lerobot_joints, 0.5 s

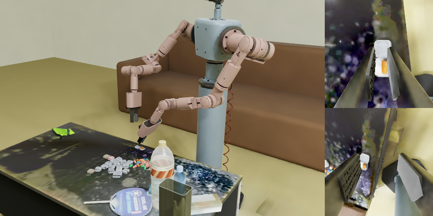R joints -57 70 53 -81 43 86 73, 453 -215 147, 10 24 -97, -65 -72 -24, 49. L joints -107 -111 152 -48 0 42 -10, 451 -79 58, 30 -44 -84, -83 -56 -1, 14. Camera 939 1679 943, -32 -88 -34, -94 34 0
{"right_j1.pos": -57.0, "right_j2.pos": 70.1, "right_j3.pos": 53.0, "right_j4.pos": -80.7, "right_j5.pos": 43.0, "right_j6.pos": 85.8, "right_j7.pos": 72.6, "right_grip.pos": 60, "left_j1.pos": -106.7, "left_j2.pos": -111.4, "left_j3.pos": 152.2, "left_j4.pos": -47.5, "left_j5.pos": 0.2, "left_j6.pos": 41.9, "left_j7.pos": -9.6, "left_grip.pos": 17}

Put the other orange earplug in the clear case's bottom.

{"right_j1.pos": -57.0, "right_j2.pos": 70.1, "right_j3.pos": 53.0, "right_j4.pos": -80.7, "right_j5.pos": 43.0, "right_j6.pos": 85.8, "right_j7.pos": 72.6, "right_grip.pos": 61, "left_j1.pos": -105.2, "left_j2.pos": -108.0, "left_j3.pos": 150.1, "left_j4.pos": -57.0, "left_j5.pos": 1.1, "left_j6.pos": 48.8, "left_j7.pos": -10.5, "left_grip.pos": 44}
